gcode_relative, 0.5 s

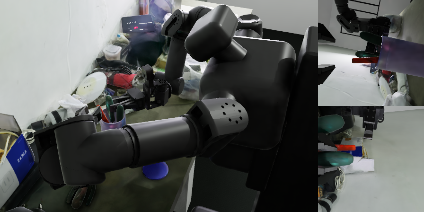R 418 -44 177, 64 76 9, 77 -63 -9, 28. L 418 82 254, 10 -99 -11, 97 12 -19, 40. Camera -90 791 996, 28 -71 -65, -93 -36 0

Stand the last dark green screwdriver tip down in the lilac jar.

T1 G91 G1 X-0.1 Y-0.5 Z-0.4 A0.0 B0.0 C0.0 S0.0
T2 G91 G1 X0.0 Y0.0 Z0.0 A0.0 B0.0 C0.0 S40.1
